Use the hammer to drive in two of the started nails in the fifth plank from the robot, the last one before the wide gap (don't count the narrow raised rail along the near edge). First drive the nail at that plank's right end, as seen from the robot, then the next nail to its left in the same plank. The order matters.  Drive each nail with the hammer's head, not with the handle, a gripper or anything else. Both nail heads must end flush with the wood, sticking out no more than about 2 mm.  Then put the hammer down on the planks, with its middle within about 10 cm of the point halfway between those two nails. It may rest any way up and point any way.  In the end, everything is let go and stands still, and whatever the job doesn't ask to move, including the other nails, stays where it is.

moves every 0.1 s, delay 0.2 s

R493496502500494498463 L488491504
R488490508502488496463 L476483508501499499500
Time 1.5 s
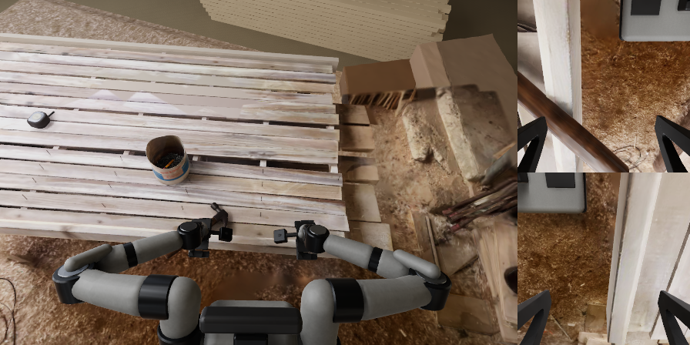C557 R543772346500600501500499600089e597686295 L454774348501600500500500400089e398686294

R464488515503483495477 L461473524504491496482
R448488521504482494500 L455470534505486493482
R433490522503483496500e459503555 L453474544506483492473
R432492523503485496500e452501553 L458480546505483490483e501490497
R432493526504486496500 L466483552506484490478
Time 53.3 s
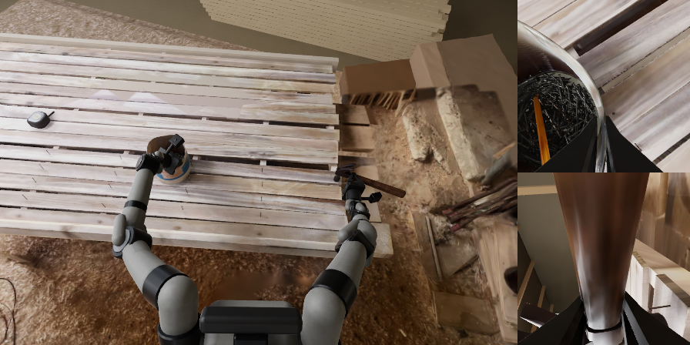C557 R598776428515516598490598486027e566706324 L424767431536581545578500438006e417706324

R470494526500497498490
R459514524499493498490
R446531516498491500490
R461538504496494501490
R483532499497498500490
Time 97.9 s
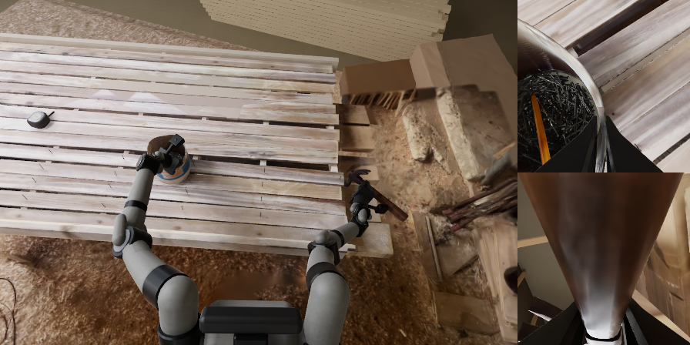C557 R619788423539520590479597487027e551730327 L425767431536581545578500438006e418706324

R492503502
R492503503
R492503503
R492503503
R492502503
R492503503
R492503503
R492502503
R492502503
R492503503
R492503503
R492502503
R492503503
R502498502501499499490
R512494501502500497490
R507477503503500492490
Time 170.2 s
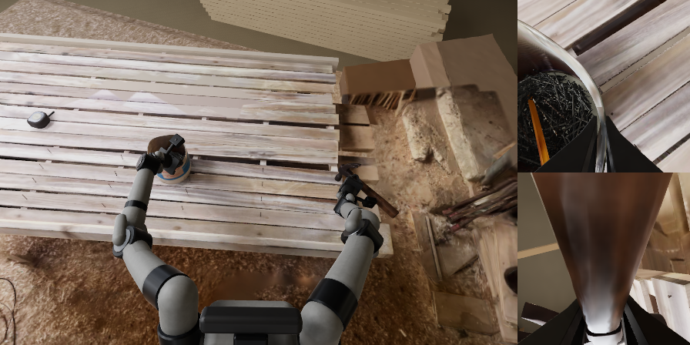C557 R603773421545534583472593477027e568690323 L425767431537581545578499438006e418706324

R505498498
R506499498
R504499498
R504500498
R503500499
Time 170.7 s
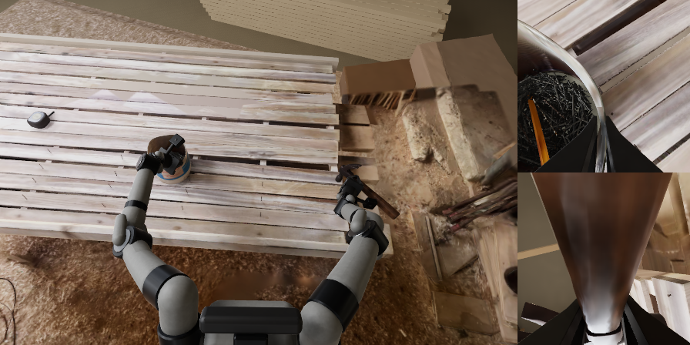C557 R603773420545534583472593477027e570689322 L425767431537581545578499438006e418706324

R502500499
hold
hold
R532441530515502489490
R564381561530504478490
R555383551527504482490
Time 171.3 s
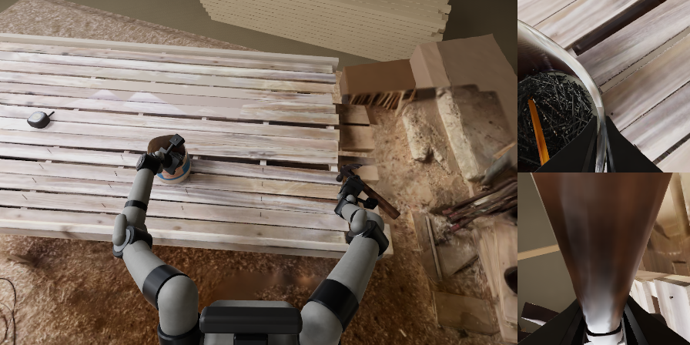C557 R607770422547528584477595481027e570689322 L425767431537581545578499438006e418706324

R522425522515502492490
R495488505
R487513503497498502490
R468580491488496506490
R450639479481494510490
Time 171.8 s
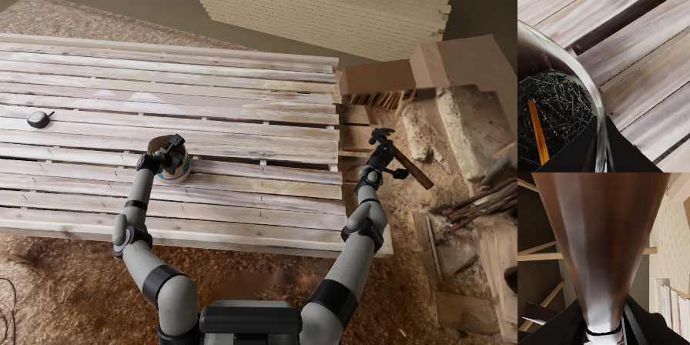C557 R624736435554498584494600507027e567692324 L425767431537581545578499438006e418706324

R434678456475494513490
R420693439471493515490
R473546486493497504490
R500500500500500500471
R500500500500500500474
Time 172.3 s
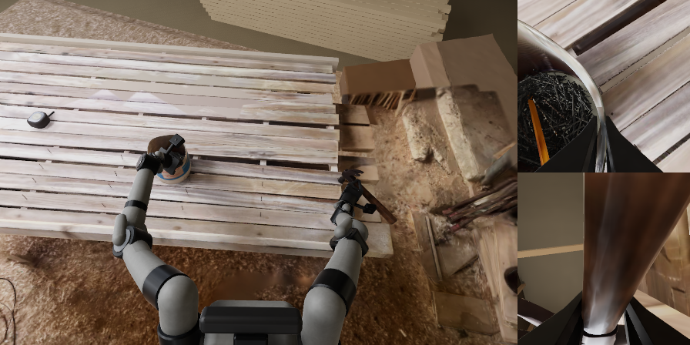C557 R609783423550520584484598487027e564707325 L425767431537581545578499438006e418706324

R497500500499499501474
R495501501498499502474
R497502501
R498502500
R498502500
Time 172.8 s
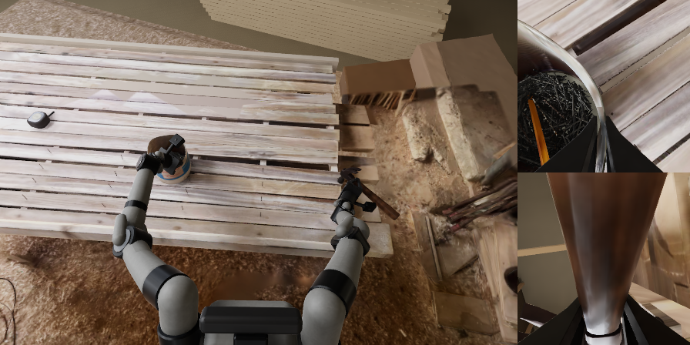C557 R608783423549520585484598487027e565703325 L425767431537581545578499438006e418706324

R514434525510500494490
R530366549520500487490
R536353546523502487490
R532378527519503491490
R511453507507501497490
hold
R474584487488497506490
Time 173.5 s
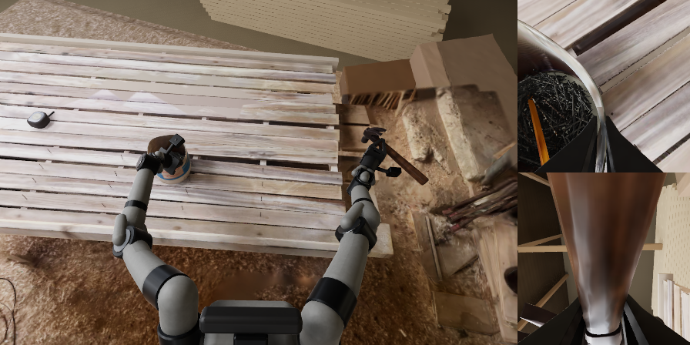C557 R622731437553489584500599513027e564694325 L425767431537581545578499438006e418706324

R453647475480495510490
R438680454475494512490
R427689437472494514490
R480540485494498503490
R500500500500500500472
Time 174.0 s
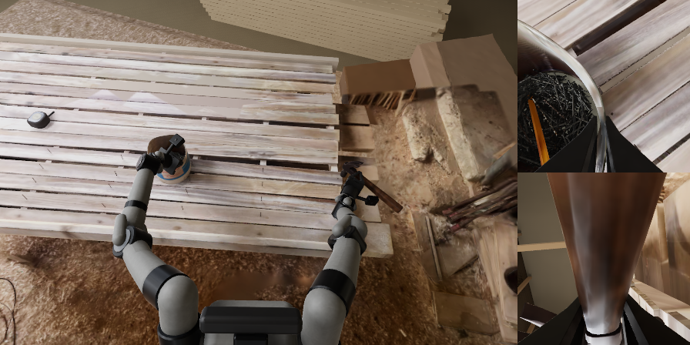C557 R606784424550514586488599491029e563707326 L425767431537581545578499438006e418706324

R500500500500500500474
R497501501499499501474
R495503501498499501474
R496503500
R496504500
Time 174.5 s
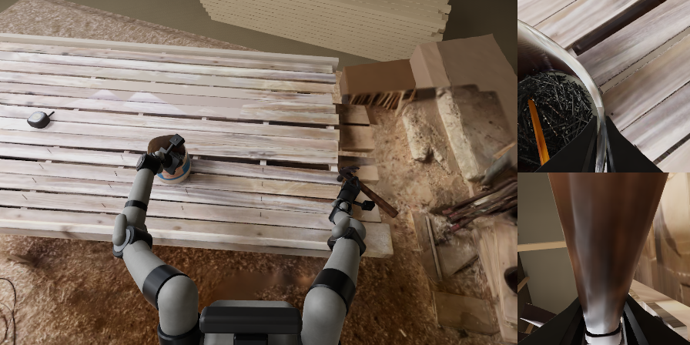C557 R606783425549515586488599489027e563707325 L425767431537581545578499438006e418706324

R495504500
R495492497
R494480493
R494470491
R497466489503500499490
R503470491504500498490
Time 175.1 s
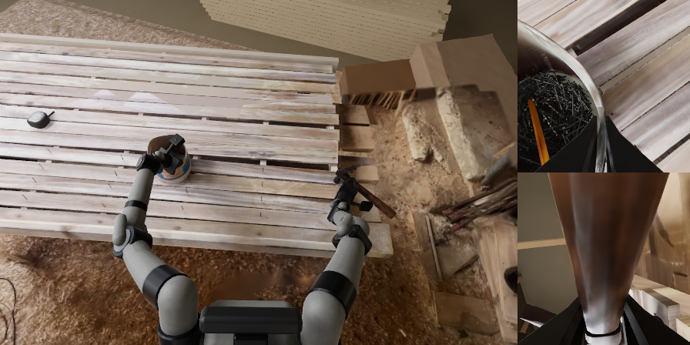C557 R601780422546520586486598485027e566701325 L425767431537581545578499438006e418706324

R504478493504501498490
R503488496502501498490
R501493500
R502494502
R503493503
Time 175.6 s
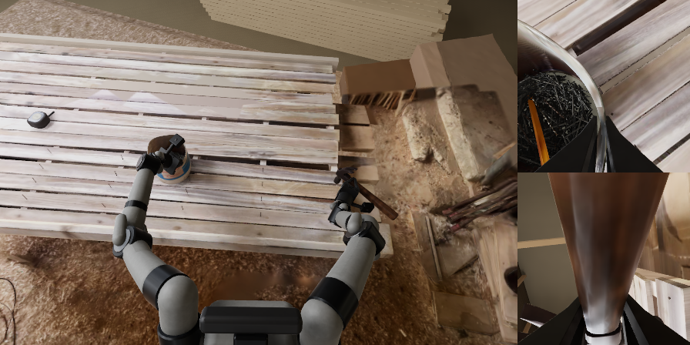C557 R601774417547518587487598487027e569692322 L425767431537581545578499438006e418706324

R502493503
R502493503
R502494502
R502496502
R502497501
R501498501
hold
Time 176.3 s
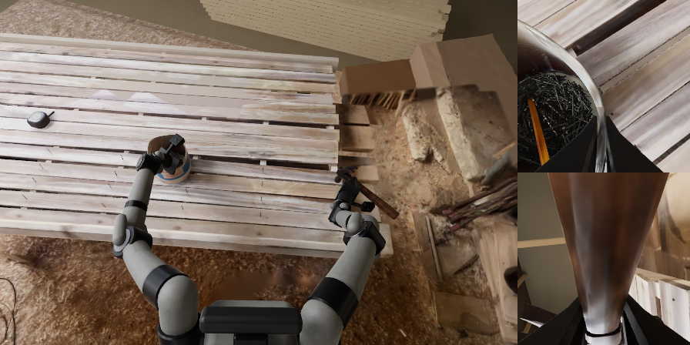C557 R601773418547517587488599488027e569692323 L425767431537581545578499438006e418706324

hold
R533443534511503494490
R566387569521505488490
R557387556520505490490
R526426523511502495490
R498489505
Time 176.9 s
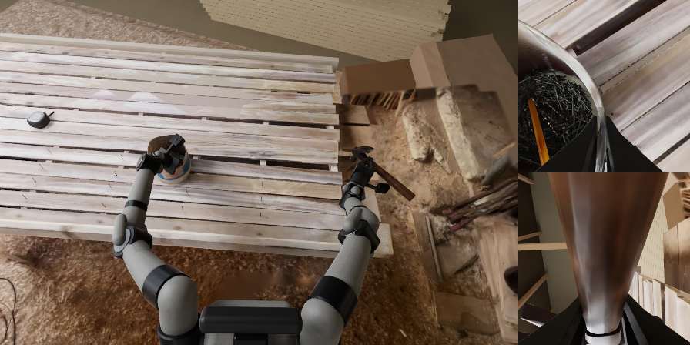C557 R622736435554489583503599511027e566693324 L425767431537581545578499438006e418706324

R487519503496497503490
R469589488487496507490
R453647476479495511490
R437683453474494514490
R424697436470493516490
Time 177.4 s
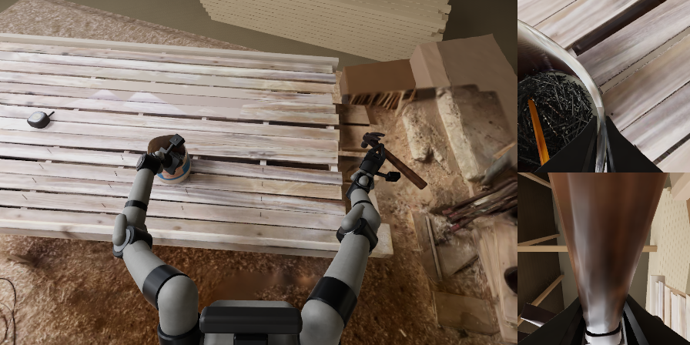C557 R617752433552498585499600503027e565695325 L425767431537581545578499438006e418706324

R476551483492497505490
R517434529505500499472
R520428528507501498472
R520436522509501496474
R501479490499500501474
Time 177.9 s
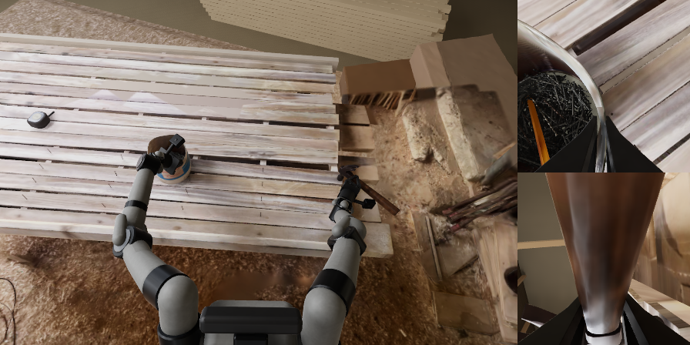C557 R608772430549510587492599493027e564704325 L425767431537581545578499438006e418706324

R476520463490498506474
R471529461491498505490
R478516473497499502490
R492499490
R505493498
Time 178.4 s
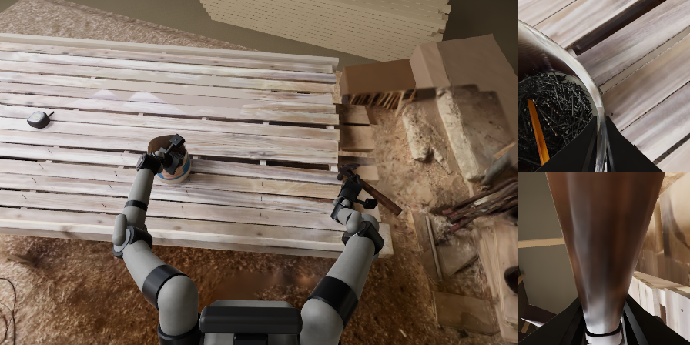C557 R600773419546517587488598486027e569692323 L425767431537581545578499438006e418706324

R507496499
R503501498
R500502499
R500502498
R500502499
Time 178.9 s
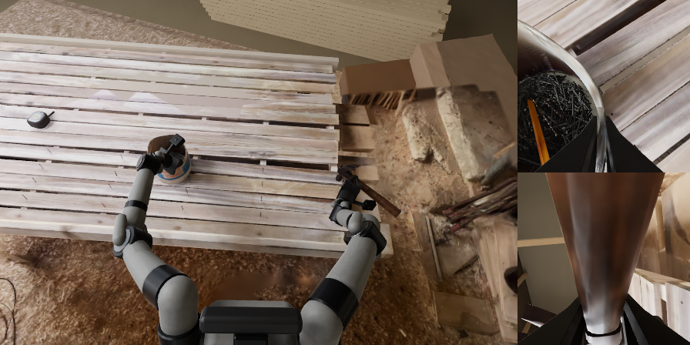C557 R602771418547516587489599488027e569689322 L425767431537581545578499438006e418706324

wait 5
R484499501500498500490
R468496502499496500490
R444490506499492501490
R423486511500489502490
R416484516500487502490
R418486516499487502490
R422487517499487502490
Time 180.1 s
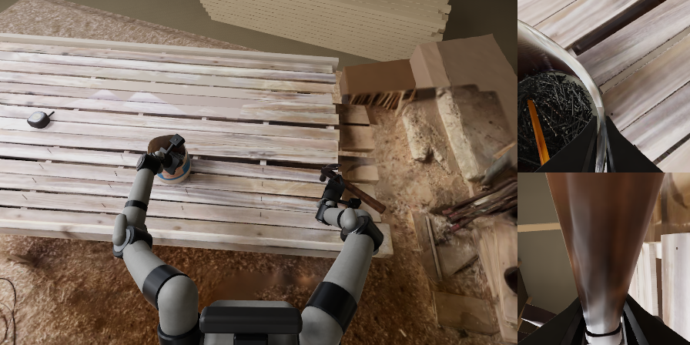C557 R576769420536519591490598483027e564685324 L425767431537581545578499438006e418706324

R422490518498487502490
R422495519497485502490
R421499520497483503490
R436504518498484503490
R450511515498485503490
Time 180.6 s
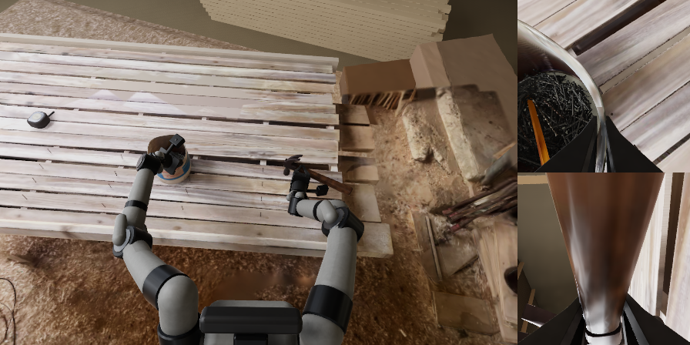C557 R540765429513523596493597478027e553685328 L425767431537581545578499438006e418706324

R468519508497491502490
R483521505498496501490
R490513502
R493506500e492502501
R494500500e493498500
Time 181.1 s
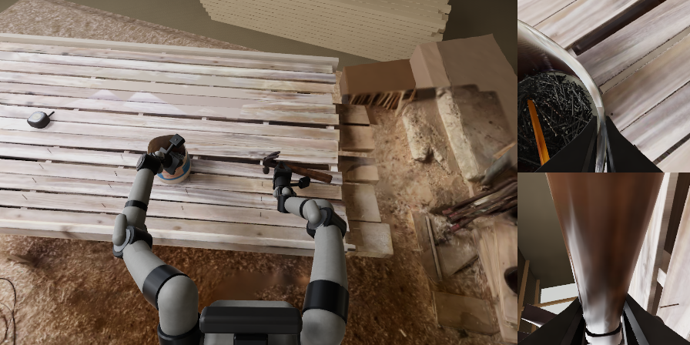C557 R527771434500524597495597476027e546690331 L425767431537581545578499438006e418706324

R493497501
R494496502
R495496502
R496497501
R497498501
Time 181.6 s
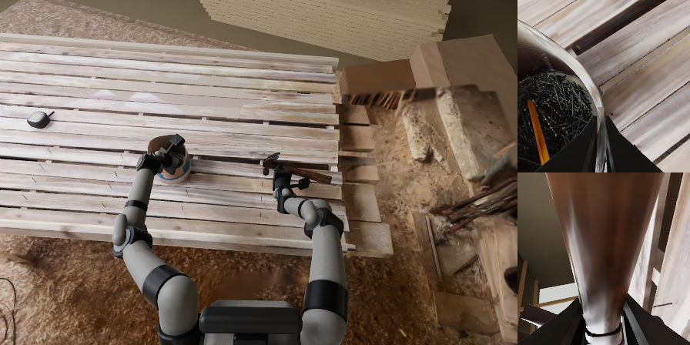C557 R526772434499525597494597475027e544691331 L425767431537581545578499438006e418706324

R498499501
hold
hold
hold
hold
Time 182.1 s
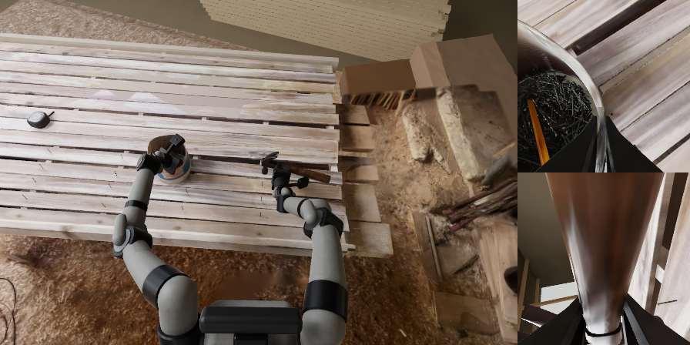C557 R525771434499525597494597475027e542690331 L425767431537581545578499438006e418706324

hold
R505442544505500498490
R510384587510500496490
R509391571514501497490
R503443528508500498490e483496499
R493505499
R489528492495498500490
R487584473487499504490
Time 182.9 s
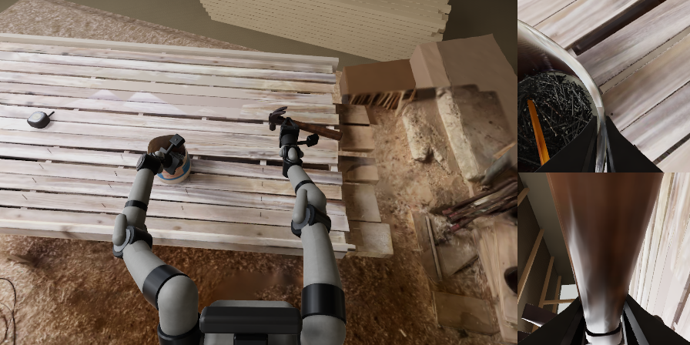C557 R531737458501513599497599487027e536691331 L425767431537581545578499438006e418706324

R490637455479501507490
R485677427472502509490
R476691404467501510490
R487547472490498502473
R489460516501494495470
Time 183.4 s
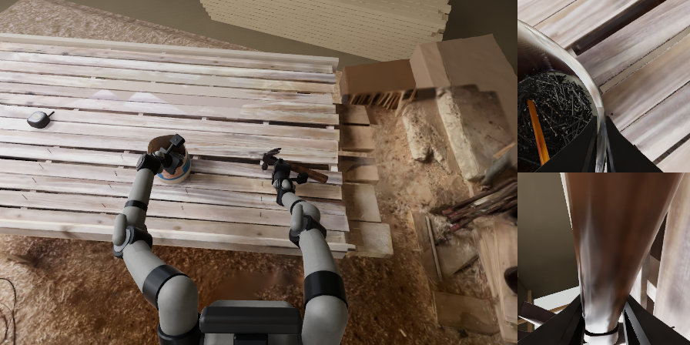C557 R529782443503531595485594470032e536704332 L425767431537581545578499438006e418706324

R500500500500500500470
R500500500500500500472
R499517491496500500474
R501511494496499498474
R499506497498499499474
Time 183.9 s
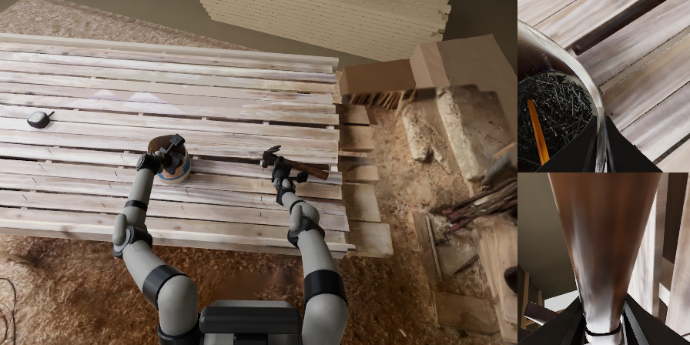C557 R528779445501532595484594469027e535706331 L425767431537581545578499438006e418706324

R499506497
R500506496
R500505497
R497435520511496491490
R493364543523493485490
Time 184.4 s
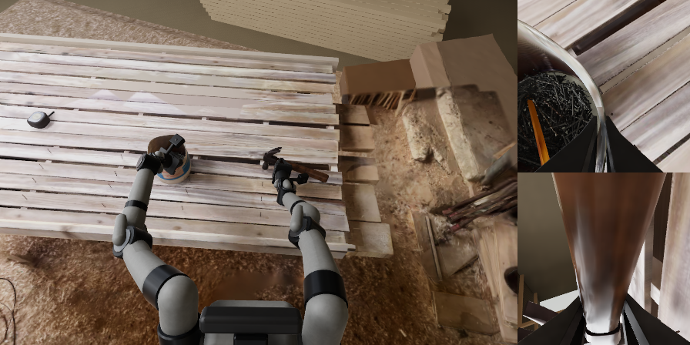C557 R528779445501532595485594468027e535702331 L425767431537581545578499438006e418706324

R496373542522495489490
R504417527516500495490
R501485504503500500490
R499518495497500502490
R496579474488501505490
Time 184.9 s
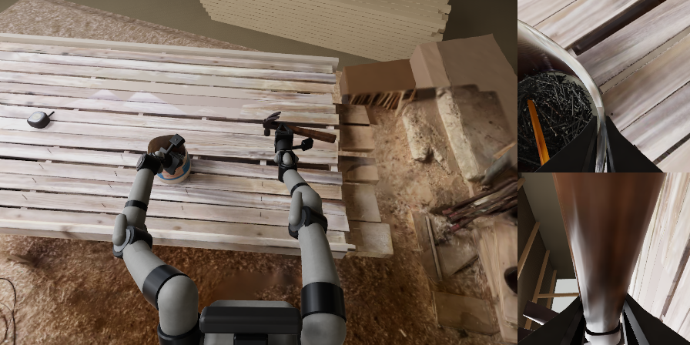C557 R527740457499511599501599489027e534693331 L425767431537581545578499438006e418706324

R493634455480502508490
R485670427473502510490
R474683405468501511490
R483551470487498503472
R500500500500500500474
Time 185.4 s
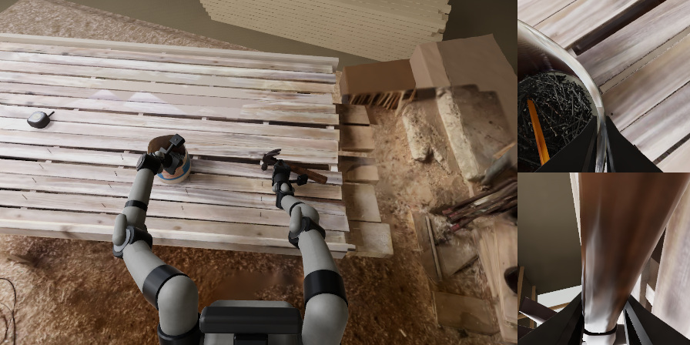C557 R528779444501528596491596472028e536706331 L425767431537581545578499438006e418706324

R500500500500500500474
R497502498498499500474
R497505497
R499505497
R499505497
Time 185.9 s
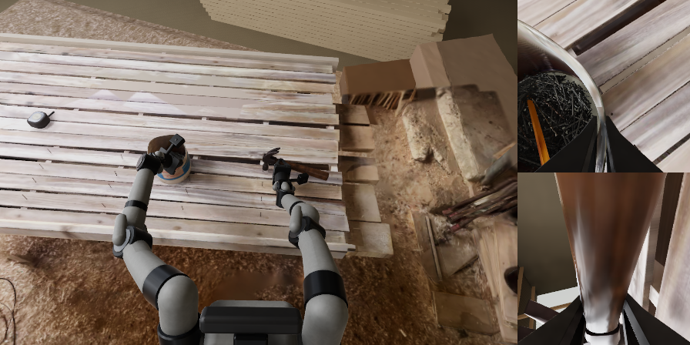C557 R527779444501528596492596472027e535703331 L425767431537581545578499438006e418706324

R500436523510498497490
R502367548520497493490
R506353550524499492490
R511372538522501494490
R507446512510501498490
R504493501
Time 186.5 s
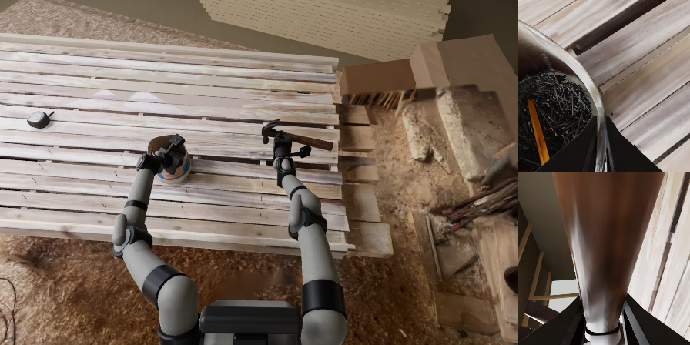C557 R526733458499506600502600495027e534693332 L425767431537581545578499438006e418706324

R494576479489500505490
R487642461479500509490
R481673437473501511490
R469682417470501512490
R486532482495499503490
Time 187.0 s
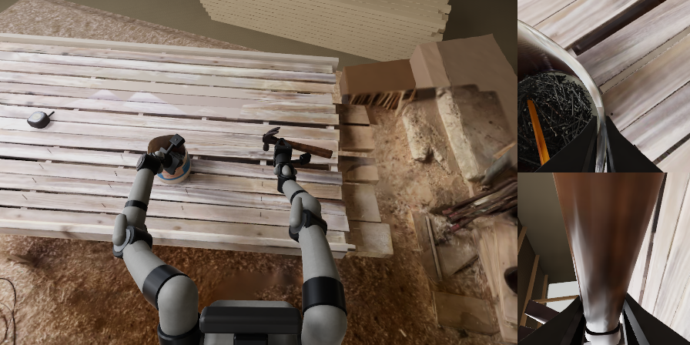C557 R526777445500528596494596472027e535698332 L425767431537581545578499438006e418706324

R500500500500500500472
R500500500500500500474
R500501499499500500474
R498503498499500500474
R500502499
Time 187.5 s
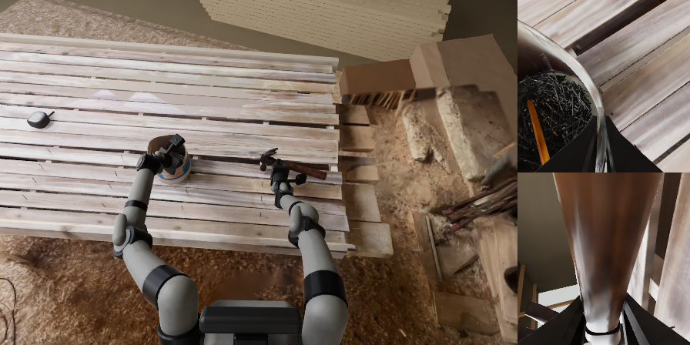C557 R525779443500528596491596472027e535703331 L425767431537581545578499438006e418706324

R506433525509499496490
R512365551519498493490
R515351554523500493490
R516373539522502494490
R507448512509501498490
R501496500
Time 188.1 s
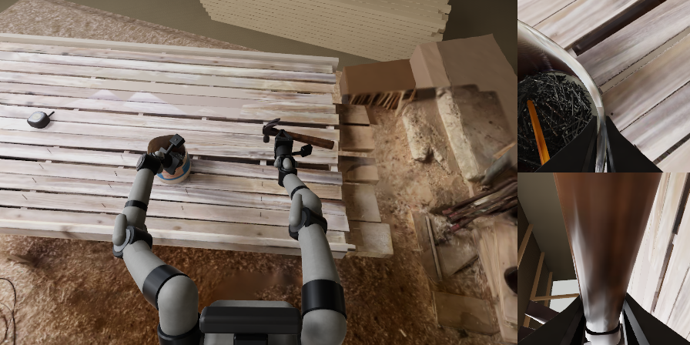C557 R529731459500505600501600495027e534693332 L425767431537581545578499438006e418706324

R493577479489500505490
R486641461479501508490
R480674436473501510490
R468682417470500512490
R489532482495500503490
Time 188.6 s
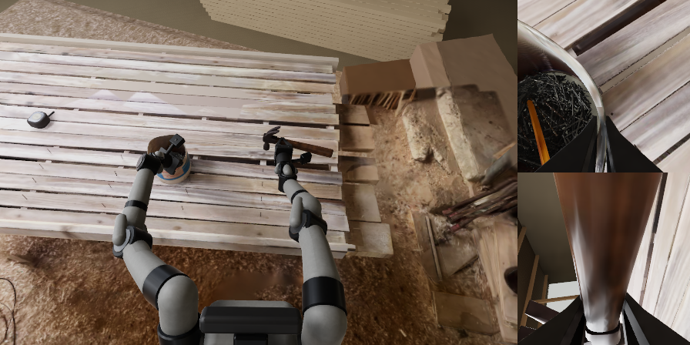C557 R526776445499529596493596471027e535698332 L425767431537581545578499438006e418706324

R500500500500500500472
R500500500500500500474
R501498500500500500474
R499501499499500500474
hold
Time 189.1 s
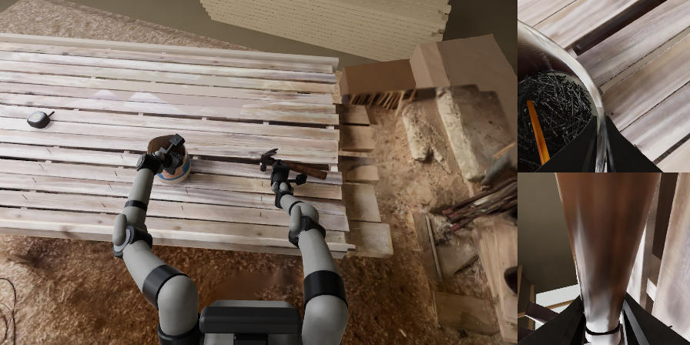C557 R525779443500529596492595471027e535704332 L425767431537581545578499438006e418706324

hold
R506433527510499497490
R512365555520498493490
R514350556524500492490
R515373539521502494490
R505448512509501498490
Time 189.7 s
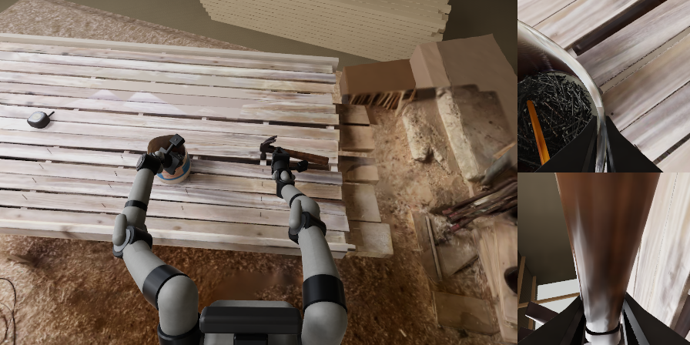C557 R527745457499513599500599486027e535697332 L425767431537581545578499438006e418706324

R501496501
R492578479489500505490
R486642460479500509490
R480673436473501511490
R469682417470501512490
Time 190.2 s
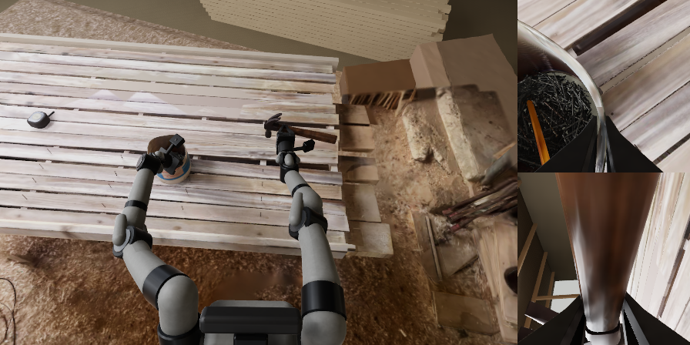C557 R528755454499518598498598482027e534694332 L425767431537581545578499438006e418706324

R489531483495500503490
R500500500500500500472
R500500500500500500474
R502498501500500500474
R500500500499500500474
